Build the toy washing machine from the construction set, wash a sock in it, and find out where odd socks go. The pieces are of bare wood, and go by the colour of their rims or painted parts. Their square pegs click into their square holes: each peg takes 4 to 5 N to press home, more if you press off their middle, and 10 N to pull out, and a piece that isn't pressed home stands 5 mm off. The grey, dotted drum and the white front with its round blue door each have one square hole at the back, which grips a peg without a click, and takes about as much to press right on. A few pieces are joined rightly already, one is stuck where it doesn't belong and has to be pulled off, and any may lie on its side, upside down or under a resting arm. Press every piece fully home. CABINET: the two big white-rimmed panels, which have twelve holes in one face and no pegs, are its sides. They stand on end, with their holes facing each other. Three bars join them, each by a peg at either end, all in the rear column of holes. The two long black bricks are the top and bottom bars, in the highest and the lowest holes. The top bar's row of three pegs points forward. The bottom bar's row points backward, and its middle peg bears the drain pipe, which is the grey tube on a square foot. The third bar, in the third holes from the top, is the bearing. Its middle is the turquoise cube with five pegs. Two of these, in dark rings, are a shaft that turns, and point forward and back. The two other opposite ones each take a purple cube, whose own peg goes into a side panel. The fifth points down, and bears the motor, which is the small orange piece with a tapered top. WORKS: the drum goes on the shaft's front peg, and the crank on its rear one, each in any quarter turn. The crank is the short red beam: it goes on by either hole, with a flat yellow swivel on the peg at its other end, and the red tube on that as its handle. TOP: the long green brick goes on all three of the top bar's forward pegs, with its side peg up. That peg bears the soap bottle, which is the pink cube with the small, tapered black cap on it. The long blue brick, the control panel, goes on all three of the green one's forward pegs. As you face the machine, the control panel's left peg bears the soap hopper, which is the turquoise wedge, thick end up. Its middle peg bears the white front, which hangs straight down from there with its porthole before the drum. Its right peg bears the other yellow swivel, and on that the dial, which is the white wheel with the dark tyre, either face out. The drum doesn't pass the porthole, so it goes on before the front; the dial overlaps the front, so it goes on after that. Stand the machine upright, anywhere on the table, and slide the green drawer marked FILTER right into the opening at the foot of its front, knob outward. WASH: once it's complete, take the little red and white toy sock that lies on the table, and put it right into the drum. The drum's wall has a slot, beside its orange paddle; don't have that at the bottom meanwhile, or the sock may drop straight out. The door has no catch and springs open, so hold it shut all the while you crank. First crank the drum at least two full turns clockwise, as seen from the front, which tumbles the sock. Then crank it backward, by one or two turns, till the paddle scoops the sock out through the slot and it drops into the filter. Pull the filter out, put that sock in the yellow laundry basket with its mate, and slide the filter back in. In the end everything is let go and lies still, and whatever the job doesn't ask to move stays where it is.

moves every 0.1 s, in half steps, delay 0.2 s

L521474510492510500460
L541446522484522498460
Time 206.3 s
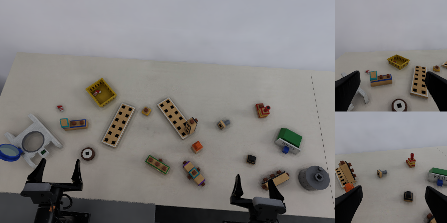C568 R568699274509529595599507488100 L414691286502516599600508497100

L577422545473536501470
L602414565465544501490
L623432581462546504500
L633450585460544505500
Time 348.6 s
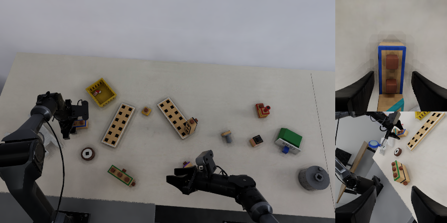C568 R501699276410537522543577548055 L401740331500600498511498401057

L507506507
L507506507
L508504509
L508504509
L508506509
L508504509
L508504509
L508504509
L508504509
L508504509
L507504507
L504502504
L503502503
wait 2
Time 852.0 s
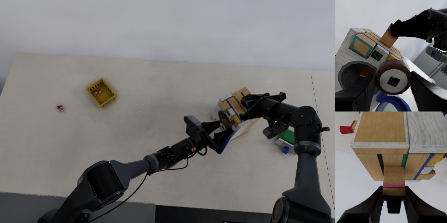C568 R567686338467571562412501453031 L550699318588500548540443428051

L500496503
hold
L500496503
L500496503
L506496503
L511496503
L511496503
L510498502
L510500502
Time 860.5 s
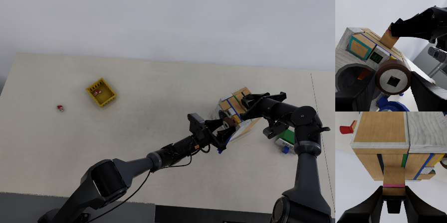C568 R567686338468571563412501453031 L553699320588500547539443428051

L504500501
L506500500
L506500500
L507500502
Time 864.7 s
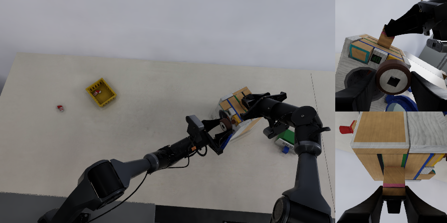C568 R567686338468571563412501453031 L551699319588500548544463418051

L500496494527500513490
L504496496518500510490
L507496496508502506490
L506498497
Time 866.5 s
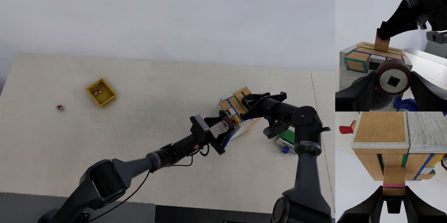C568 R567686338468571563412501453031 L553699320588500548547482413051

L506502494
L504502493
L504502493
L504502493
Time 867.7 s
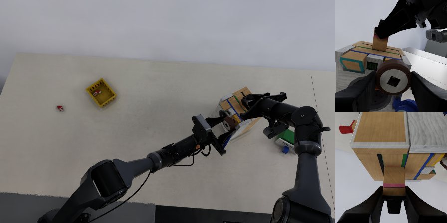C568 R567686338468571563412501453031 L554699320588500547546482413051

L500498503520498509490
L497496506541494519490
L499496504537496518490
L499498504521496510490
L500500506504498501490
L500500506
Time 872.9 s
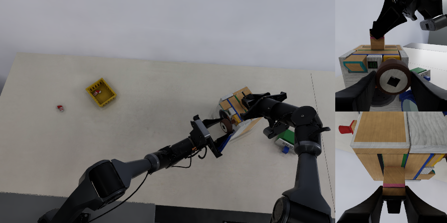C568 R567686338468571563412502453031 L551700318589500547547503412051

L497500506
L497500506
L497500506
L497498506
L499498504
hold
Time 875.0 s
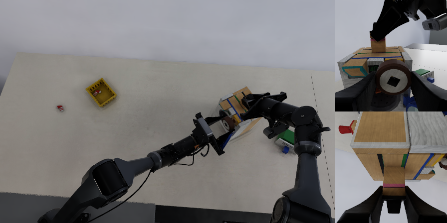C568 R567686338468571563412502453031 L553700321588499547547506412051

L501502496
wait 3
L500504500
L499504501500504503490
hold
hold
L500500503
L501498504
L503498503
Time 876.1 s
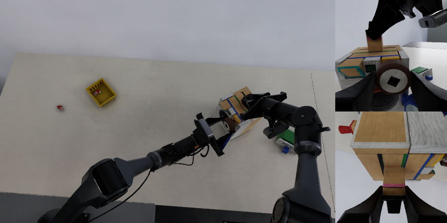C568 R567686338468571563412502453031 L554700320589500545545508411051

L504498501
L506500500
L508500500
L508500500
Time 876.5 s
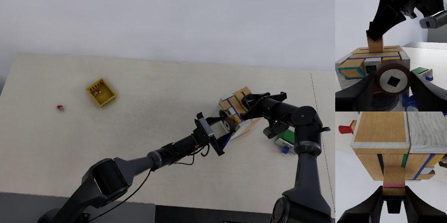C568 R567686338468571563412502453031 L554700320589500545545508411051

L510500502
L507500502
L504500501
R496500499 L506500500
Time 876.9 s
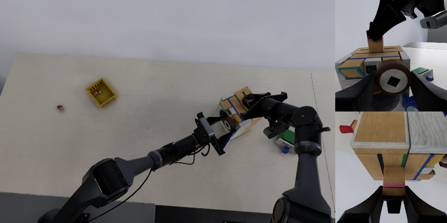C568 R568686338469571563411502454031 L555700320589500545545508411051

R496500499 L506500500
R496500499 L504500501
R496500499 L504500501
R496500499 L504500501
R496500499 L504500501
R496500499 L492500494
R496500499 L482500490497498497490
R496500499 L480500488
L479494493
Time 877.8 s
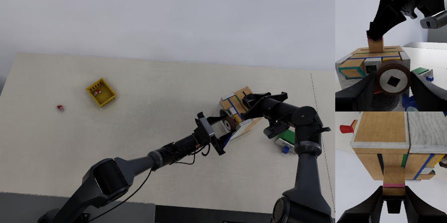C568 R568686338468571563411502454031 L554700320589500545545508411051

L477492494
L477492497500496497490
L477490497
L484488498
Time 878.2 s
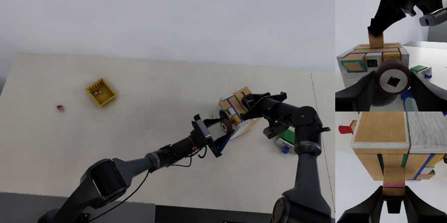C568 R567686338468571563412501453031 L551702319589501545545506411051

L492484500
L501482501
L507482502501500496490
L510482502
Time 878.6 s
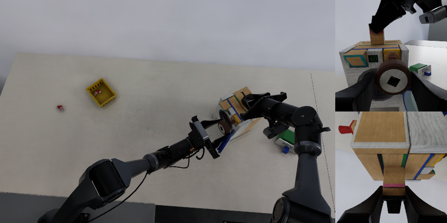C568 R567686338468571563412501453031 L550703318589502546546506411051

L507484502
L504492501
hold
hold
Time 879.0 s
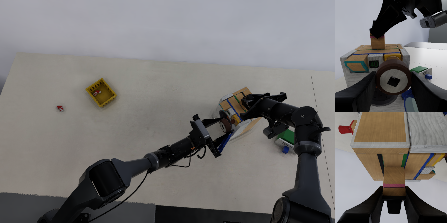C568 R567686338468571563412501453031 L551701319589500546546506411051

L497496503507500502490
L494494503517498506490
L494492503522498509490
L496492501525500512490
L494492500525500512490
L494492500525500512490
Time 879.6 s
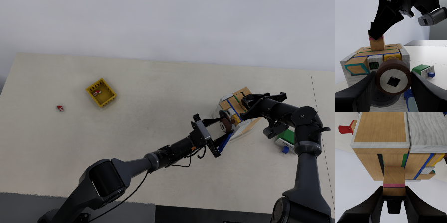C568 R567686338468571563412501453031 L551701319589500546546514412051

L499494499518500507490
L503494500508500503490
L503492500
L503492500
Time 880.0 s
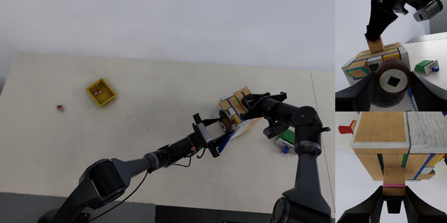C568 R567686338468571563412501453031 L550701319589500546544526414051

L501494499
L501496499
L500496500
L500496500
L500496500
L500496500
L500496500
L501496499
L501496499
L500496500
L500496500
L500496500
L500496500
L500496500
L500496500
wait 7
L499496499508500503490
L497494500517498506490
L496494499522498509490
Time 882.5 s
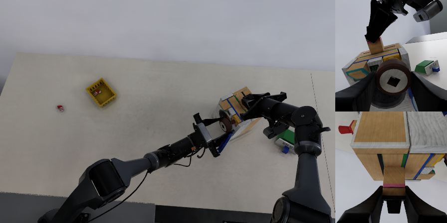C568 R567686338468571563412501453031 L551700319589500546544527415051

L496492499524498510490
L494494500522498509490
L493494498521498510490
L497498500514498506490
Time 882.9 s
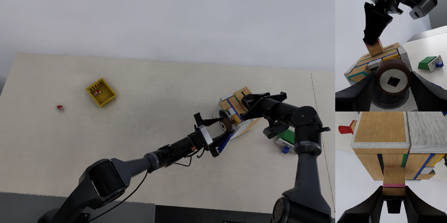C568 R567686338468571563412501453031 L551700319589500546542539418051

L503498500508498503490
hold
hold
hold
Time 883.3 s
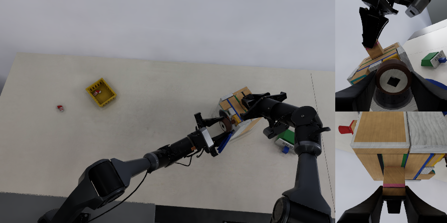C568 R567686338468571563412501453031 L550699319589499546541548422051

hold
hold
hold
hold
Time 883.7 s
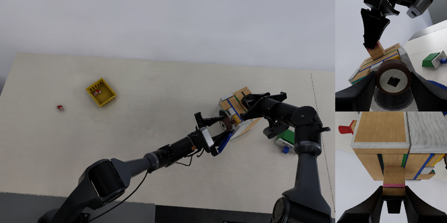C568 R567686338468571563412501453031 L551699320588499547541547422051

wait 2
L506504500
L511504500
L513502502
L513502504
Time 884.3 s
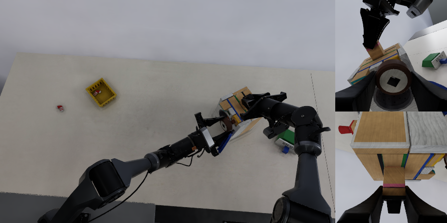C568 R567686338468571563412501453031 L551699319588499547542547422051

L508504506
L506506503
L503508503
L501508501
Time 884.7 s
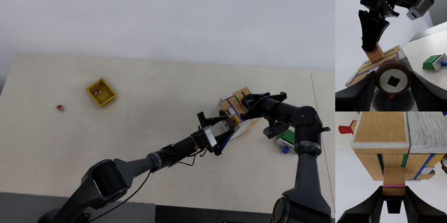C568 R567686338468571563412501453031 L553698320588497547542547423051

L501506501
L500506500
L500506500
L500506500
L500506500
L500506500
L500506500
hold
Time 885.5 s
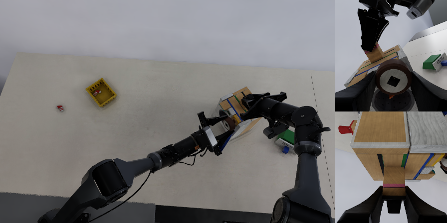C568 R567686338468571563412501453031 L553699320588498547542547422051

hold
hold
L496500507520498512490
L491500514541496522490
L493500513536496520490
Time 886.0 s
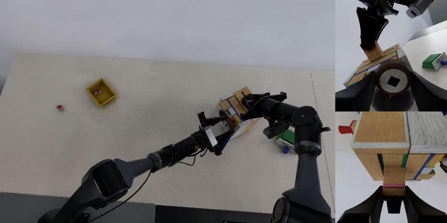C568 R567686338468571563412501453031 L553699320588499547541548423051

L496500510521498513490
L497500508507498504490
L498500507
L501500507
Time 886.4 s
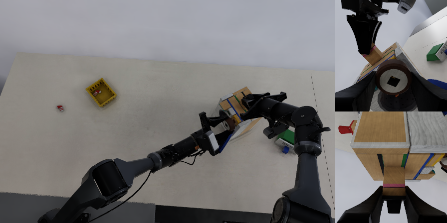C568 R567686338468571563412501453031 L553700320588499547536564432051

L501500507
L501500507499500499490
L501498507
L504498507
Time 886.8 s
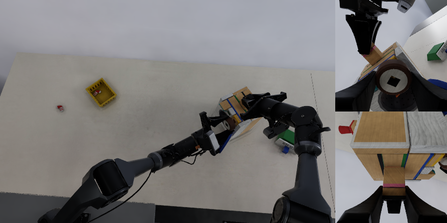C568 R567686338468571563412501453031 L554700321588499547536564433051

L506498506
L503498506
R496500499 L501498507
R496500499 L501498507
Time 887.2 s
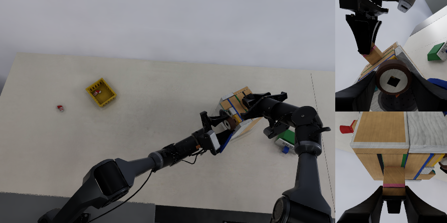C568 R568686338468571563411502454031 L554700321588499547536564433051

R494500497 L500498506
R494500497 L500498506
R496500499 L500498506
R496500499 L500498506
R496500499 L500498506
R496500499 L500498506
R496498499 L500498506
R496500499 L500498506
R496500499 L500498506
R496500499 L500498506
R496500499 L500498506
R496500499 L500498506
R496500499 L500498506
R496500499 L500498506
L500498506
L489496497479502487490
L479494490458504474490
L466494488462502478490
L461488491480500486490
L472480494494500491490
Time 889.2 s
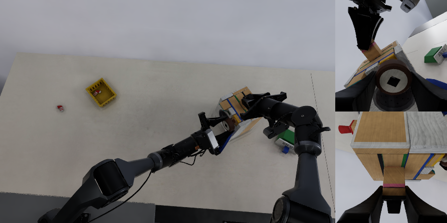C568 R567686338468571563412501453031 L553701320588501547539553425051

L483478500500500494490
L497480503
L507482504
L507484504
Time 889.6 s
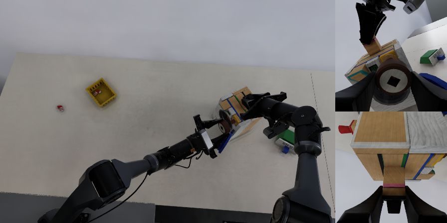C568 R567686338468571563412501453031 L550702318588501547541548422051

L504486504
L499496504
L499500504
L499498504
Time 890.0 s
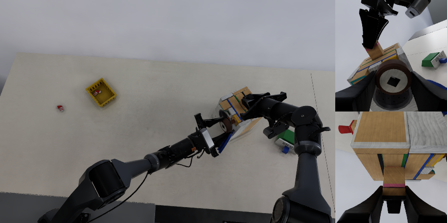C568 R567686338468571563412501453031 L551699319588499547542548423051

L499498504
L499500504
L499498504
L497498503
L497498503
L497500503
L497498503
L497498503
L499500504
L497498503
L497498503
L497500503
L497500503
L497498503
L497498503
L497500503
L497500503
L497498503
L497498503
L497498503
L506502500518500510490
L513504499541500522490
L517504500536500520490
L517502500522500512490
L511502500507500504490
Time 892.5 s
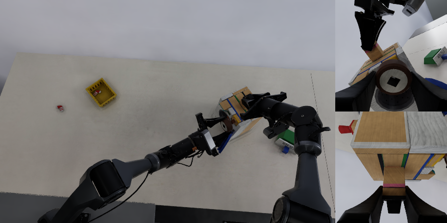C568 R567686338468571563412501453031 L552700319588499547539558428051

L507500502
L504500501
hold
hold
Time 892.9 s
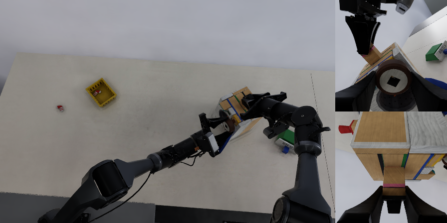C568 R567686338468571563412501453031 L553700319588499547536564432051

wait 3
L497498506524498510490
L493496513545496520490
L496498513541498519490
L496496510524498510490
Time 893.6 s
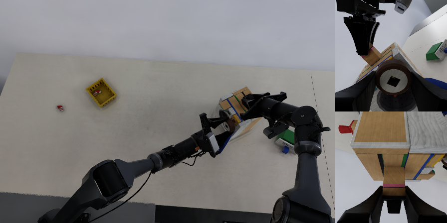C568 R567686338468571563412501453031 L554700319588500547534569436051

L498496507507500502490
L498498507
L500498506
L500500506
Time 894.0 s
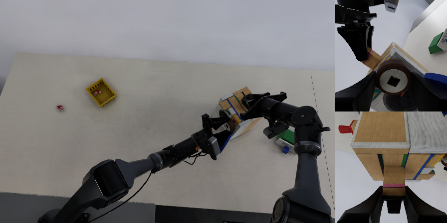C568 R567686338468571563412501453031 L554700320589499546529579446051

L501500504
L504500504
L506500506
L506500506
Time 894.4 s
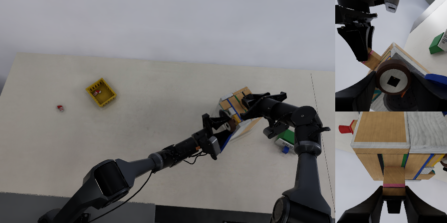C568 R567686338468571563412501453031 L554700320589499546530579446051

L503500506
L501502507
L501502507
L501500507
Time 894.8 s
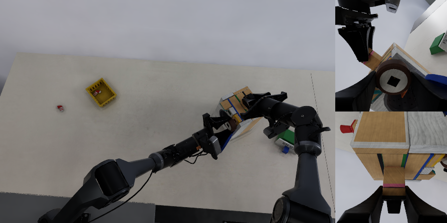C568 R568686338469571563411502454031 L555700320589498546530579446051

L501502507
L501502507
L501502507
L500502506
L489502497479502490490
L479500487456502478490
L466502488461502480490
L459494489476500487490
L470488495493500493490
L482484498
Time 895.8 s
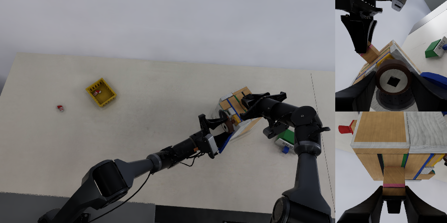C568 R567686338468571563412501453031 L552702319588501547535566434051

L499482501
L508482503
L507482504
L503488506
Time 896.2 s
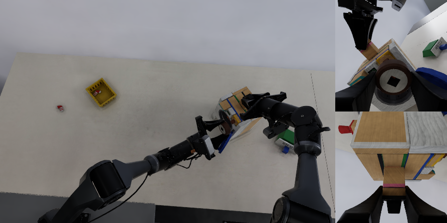C568 R567686338468571563412501453031 L550702318588501547535565432051

L499498504
hold
hold
hold
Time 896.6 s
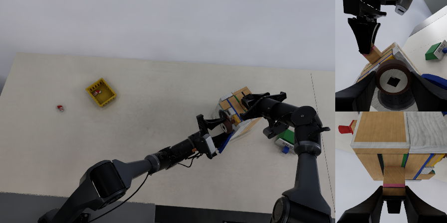C568 R567686338468571563412501453031 L551700318588499547536565433051

hold
L499498499507500504490
L497496497517500509490
L499496496524498513490
L499496496528498515490
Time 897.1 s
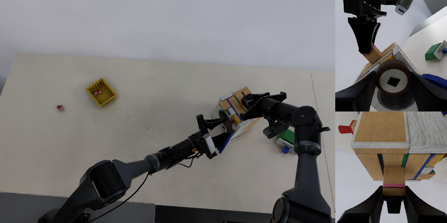C568 R567686338468571563412501453031 L551700318588499547536565433051

L497494497529498516490
L496494499529498516490
L494494497528498515490
L494494497528498515490
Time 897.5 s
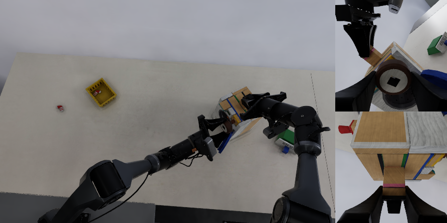C568 R567686338468571563412501453031 L551700318588499547531576443051

L494492497528498515490
L496488499530498513490
L500490500521498510490
L501490501513498504490
